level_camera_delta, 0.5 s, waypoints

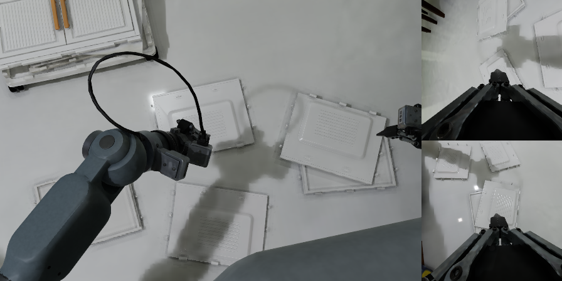R 375 1017 291, -51 85 9, 8 -6 100, 0. L -7 1018 289, 51 78 36, -24 53 -81, 0. Camera 1182, 0 96 26, 100 0 0

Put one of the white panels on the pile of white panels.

R551582499496520505500 L645584563527529502500
